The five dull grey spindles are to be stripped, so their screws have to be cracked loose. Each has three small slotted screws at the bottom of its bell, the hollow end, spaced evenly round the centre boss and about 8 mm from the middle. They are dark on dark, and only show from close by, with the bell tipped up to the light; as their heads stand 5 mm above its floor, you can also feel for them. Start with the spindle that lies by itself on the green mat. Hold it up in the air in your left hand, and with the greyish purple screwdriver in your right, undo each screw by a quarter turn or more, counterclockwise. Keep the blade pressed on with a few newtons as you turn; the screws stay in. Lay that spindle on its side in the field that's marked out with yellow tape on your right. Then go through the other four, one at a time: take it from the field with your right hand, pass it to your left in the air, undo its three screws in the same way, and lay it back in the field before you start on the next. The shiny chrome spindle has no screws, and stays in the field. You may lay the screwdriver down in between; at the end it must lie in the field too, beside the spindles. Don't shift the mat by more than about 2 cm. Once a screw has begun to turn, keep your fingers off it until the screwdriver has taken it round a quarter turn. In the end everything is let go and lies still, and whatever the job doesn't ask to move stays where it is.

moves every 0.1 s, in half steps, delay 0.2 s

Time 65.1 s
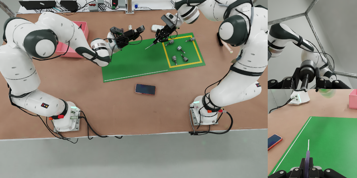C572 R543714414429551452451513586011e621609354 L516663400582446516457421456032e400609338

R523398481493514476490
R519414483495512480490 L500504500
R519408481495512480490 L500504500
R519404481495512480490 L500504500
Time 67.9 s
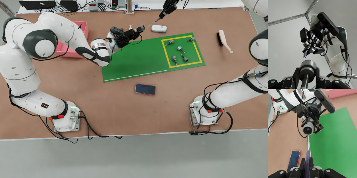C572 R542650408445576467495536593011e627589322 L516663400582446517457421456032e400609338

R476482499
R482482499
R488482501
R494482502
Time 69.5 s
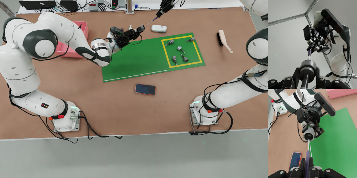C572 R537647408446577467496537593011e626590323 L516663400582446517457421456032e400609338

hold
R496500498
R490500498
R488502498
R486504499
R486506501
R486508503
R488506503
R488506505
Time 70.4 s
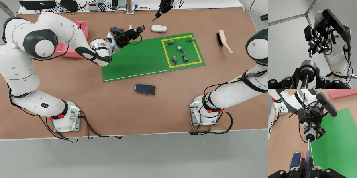C572 R536648407447577466495537593011e625590323 L516663400582446517457421456032e400609338

R488504505
R488504505
R490504508
R490502508
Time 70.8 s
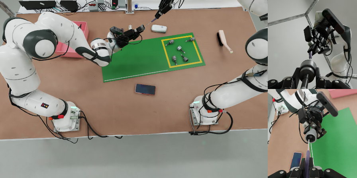C572 R536648407447577465494538593011e625590324 L516663400582446517457421456032e400609338

R492502508
R492502508
R492502506
R494502502
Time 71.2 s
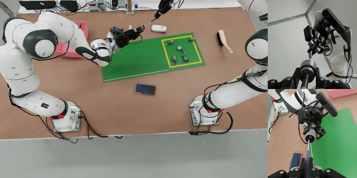C572 R535649407447577466495537593011e625590324 L516663400582446517457421456032e400609338

hold
hold
hold
hold
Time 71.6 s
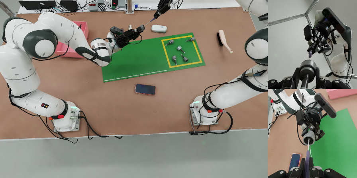C572 R534649407446578467496537593011e625591324 L516663400582446517457421456032e400609338

hold
R500500500
R498502500
hold
R496504498
R496506498
R496506498
R496506496
R496506496
R496506496
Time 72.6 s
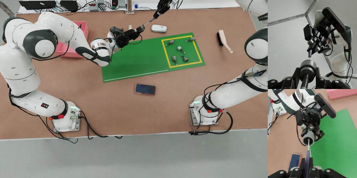C572 R533649408446578467496537593011e624591324 L516663400582446517457421456032e400609338

R498506496
R498506496
R498506496
R498504496
R498504494
R500504494
R500502496
hold
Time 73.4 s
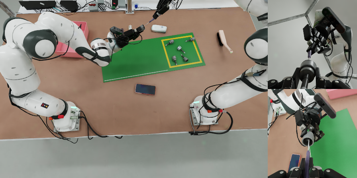C572 R533650407446578467496537593011e624591324 L516663400582446517457421456032e400609338

R500498496
R500498496
R500498496
R500498496
R500498496
R500498496
R500496496
R500496496
R500496496
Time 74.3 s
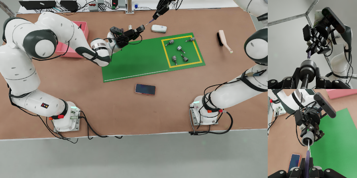C572 R533651407446578467496537593011e624591324 L516663400583446517457421456032e400609338

R500498498
hold
hold
hold
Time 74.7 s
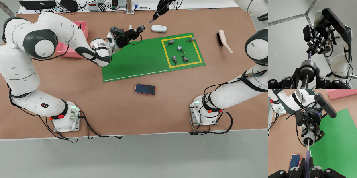C572 R533650407446577467496537593011e624590324 L516663400582446517457421456032e400609338

R498500500
hold
R496502500
R496502500
R496502500
R496502500
R496502500
R496502500
R496502500
R496502500
R496502500
R496502500
R496502500
R496502500
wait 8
R506496502
R516490505
R522486505
R530480505
R532480507
R534478507
R532480507
R530480507
R526482505
R524484505
R518484503
R512484502
R510486500
R508486498
R506488494
R506488490
R504488488
R505488484
R505490484
R503490484
R503492484
R503492482
R503494482
R503494482
R503494482
R503492482
R503492484
R503492484
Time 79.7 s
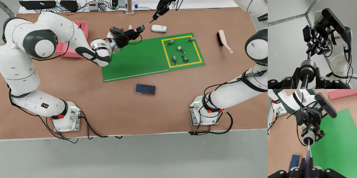C572 R533651407446577467495537593010e624590324 L515663400582446517457421456032e400609338

R503492484
R503492484
R503492484
R503492484
R505490484
R507490484
R513486485
R519482487
R525478487
R530476489
R534474491
R538474496
R538478498
R538482500
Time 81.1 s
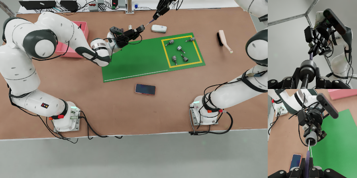C572 R533649405446577466495537593010e625590323 L515663400582446517457421456032e400609338

R534484499
R534486499
R528488499
R520492499
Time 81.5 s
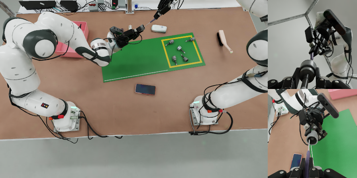C572 R534648405446577466495537593010e625590322 L515662400582446517457421456032e400609338

R510498496
R502502496
R498506498
R498506502
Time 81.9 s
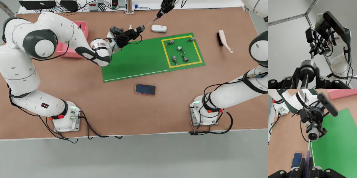C572 R538646405446577467496537593010e627589321 L515662400582446517457421456032e400609338

R498504502
R496502504
R496500504
R496500504
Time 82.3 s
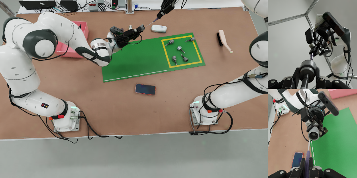C572 R538647405446577466495537593010e627589321 L515662400582446517457421456032e400609338

R496500504
R498500504
R498500506
R498500506
R498500506
R498500504
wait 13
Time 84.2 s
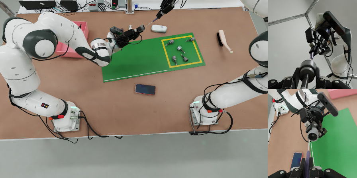C572 R537647405446577467495537593010e626589321 L516663400582446517457421456032e400609338

hold
R500504506498500502490
R495508514
R492506512
R488502509
R486500505
R484502501
